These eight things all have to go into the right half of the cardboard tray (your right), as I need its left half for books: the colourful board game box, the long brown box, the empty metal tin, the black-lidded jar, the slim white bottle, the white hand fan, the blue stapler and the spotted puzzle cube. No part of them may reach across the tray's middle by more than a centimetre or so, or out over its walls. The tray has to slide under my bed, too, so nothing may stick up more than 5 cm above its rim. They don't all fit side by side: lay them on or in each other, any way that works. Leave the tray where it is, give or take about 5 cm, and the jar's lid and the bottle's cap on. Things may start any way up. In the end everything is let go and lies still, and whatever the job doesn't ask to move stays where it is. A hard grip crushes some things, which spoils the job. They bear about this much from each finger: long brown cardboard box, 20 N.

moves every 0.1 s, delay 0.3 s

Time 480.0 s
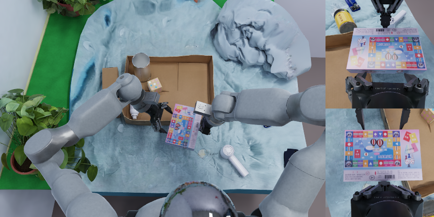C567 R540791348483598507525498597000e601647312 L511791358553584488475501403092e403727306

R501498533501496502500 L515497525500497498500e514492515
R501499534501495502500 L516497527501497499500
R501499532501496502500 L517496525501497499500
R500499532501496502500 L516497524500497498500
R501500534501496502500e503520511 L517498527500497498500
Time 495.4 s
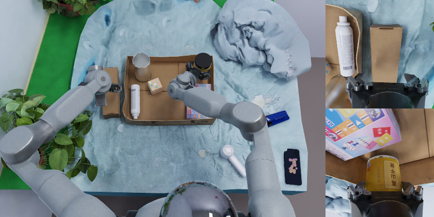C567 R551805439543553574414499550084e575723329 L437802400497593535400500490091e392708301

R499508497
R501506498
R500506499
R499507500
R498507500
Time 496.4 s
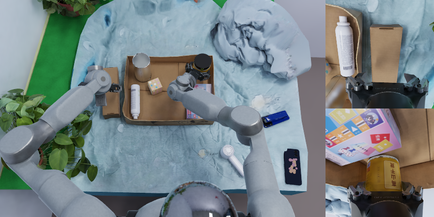C567 R551808441543552574413499550084e574728328 L437802400497593535400500490091e392708301

R498502499
R498502499
R498501500
hold
hold
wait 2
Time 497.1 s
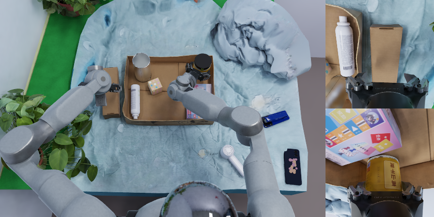C567 R551808441543551574413499550084e574728327 L437802400497593535400500490091e392708301

R500501499500500500514
R500501499500500500513
R500501500500500500511
hold
hold
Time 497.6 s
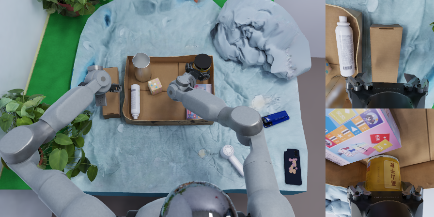C567 R551808441543551575413499550089e574729327 L437802400497593535400500490091e392708301

hold
hold
R500486499 L500509504501500500510
R500472500 L499517508501499500510
R500456502 L498522507499499500507
R500450501 L497520508
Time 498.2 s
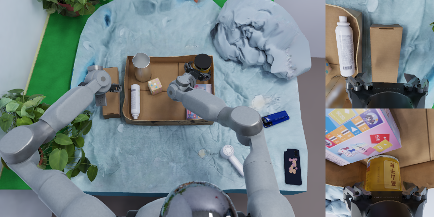C567 R551808440543551575413499550095e575727328 L437802401497593536400500490092e392708301

R503443498499502502500 L496518507e507497509
R507439494498504504500e524472503 L497517505e506495508
R520446483498506505495e536475498 L496511505
R532460471497507506495 L498508505
R542479462496508505490 L498506503
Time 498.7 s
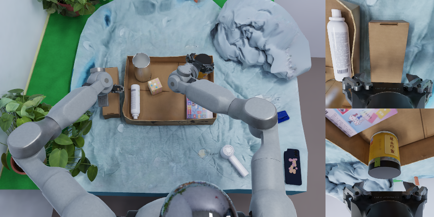C567 R552786439544553572415500552095e584716330 L437812404497594535401501490100e396710305

R544489459496508505490 L499506501
R544497457496508506490 L499503501501500500495e502492504
R545497457496509506490e544480480 L500502500501500500495e502489504
R546498457496510505490e539469480 L499499501500500500490
R548495459497509504490 L502498501500500500490
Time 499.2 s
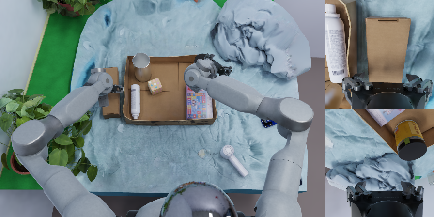C567 R572772422549562562423496564084e606707325 L436816406497593536401501489100e397710307

R548497458496510504490 L500499500500500500490
R548498456495511504490e533471473 L500499500500500500490
R547498458496510503490 L500499500500500500490e502492503
R548502458497510503490 L500499500500500500490e502490504
R546512457496510504491 L501500501500500500490
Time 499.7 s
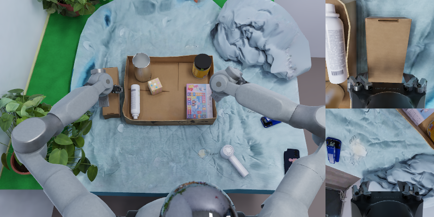C567 R595773399552572546437495578068e626696313 L436816406497593536401501489085e398708308

R545517458496510504494 L501501500500500500490
R540529463496510503500e519500475 L500501499500500500490
R535541466496510503500e512503483 L500501499500500500490
R526545475497509501500 L500501499500500500490
R519546483497508501500 L500501499500500500495e503490504
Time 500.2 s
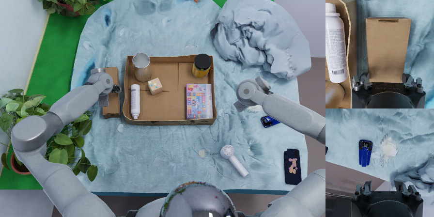C567 R619778379554578532453497588054e640692298 L436816406497593536401501489073e398706308

R509542490497506501500 L500501499500500500495e503489505
R505536495498505501500 L500501499499500500495
R501520499498503501500 L500501499499500500505
R501506500
R500499502
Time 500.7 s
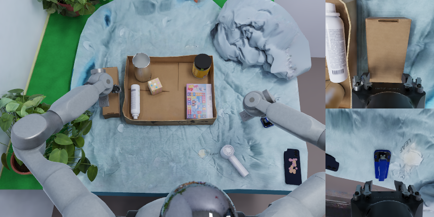C567 R629800369555581520465500594054e642697296 L436816406497593536401501489071e399704309

hold
hold
L500488500
L500476500
L501460503501501500500
L504452503
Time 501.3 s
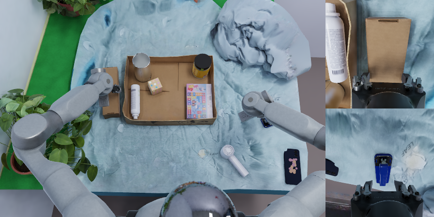C567 R629803369555581518467501594054e640699298 L436815406497593535401500489072e398703309

L511444502
L515440501502501499500
L524441502502502499500
L530444500e506470504
L542451500501502500500e514471511
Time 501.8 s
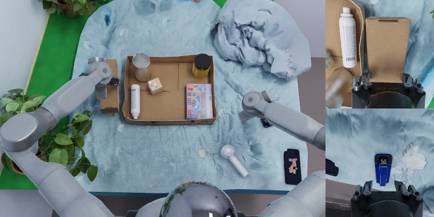C567 R629803369555581518467501594054e640699298 L439794406497593535400500490072e396695307

L547457500502502501500
L554471498
L558478499501502500500
L559488498
L559494499501501500500
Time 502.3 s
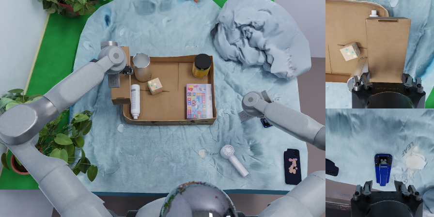C567 R629803369555581518467501594054e640699298 L458770405498593537400500493072e402684311

L559502499
L557509499501501500500
L553520499
L549527500501500501500
L541539500
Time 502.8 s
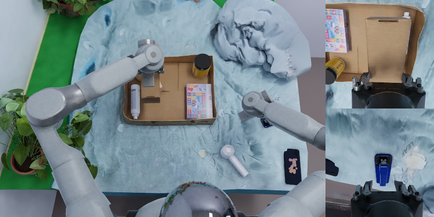C567 R629803369555581518467501594054e640699298 L491766404500592538400501497072e419682323

L534546501501500501500
L521552502
L515553502501500501500e520534505
L505549503e512533502
L502544502
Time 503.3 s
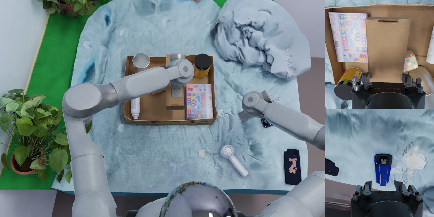C567 R629803369555581518467501594054e640699298 L516785403501592539400501499072e438691332

L499532505501500500500
L497527505
L495513505
L496502504
L497497505
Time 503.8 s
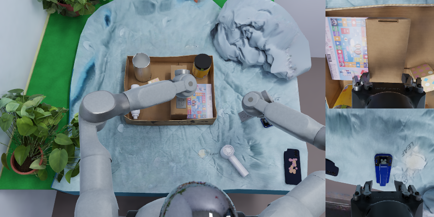C567 R629803369555581518467501594054e640699298 L520808403502592539400502500072e445705333

L497497505
L497497505
L497497505
L498497503
L499498502
hold
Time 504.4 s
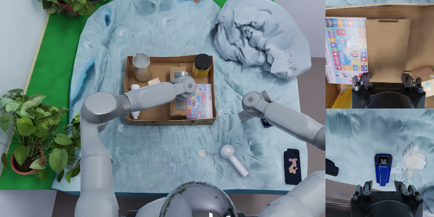C567 R629803369555581518467501594054e640699298 L520810403501592540400501500072e445707333

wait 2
L498502501
L496504502
L496506502
L495507501
L497507500
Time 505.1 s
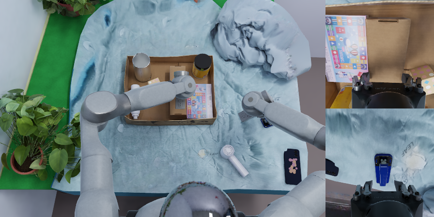C567 R629803369555581518467501594054e640699298 L519810404501592540400501500072e446706333

L498507500
L499507499e499511498
L500507499e499512498
L499507498
L500500500
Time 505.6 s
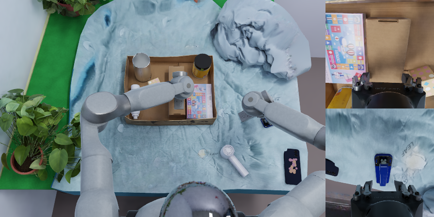C567 R629803369555581518467501594054e640699298 L518813405501591540400501500072e446707333

hold
hold
hold
hold
hold
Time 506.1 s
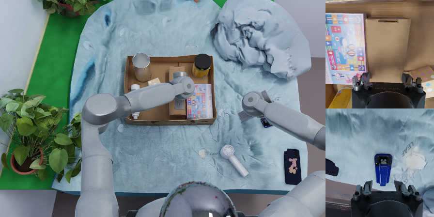C567 R629803369555581518467501594054e640699298 L519813405501592540400501500072e446710332

hold
L500501500501500500518
L500501500501500500518
L500501499500500500513
hold
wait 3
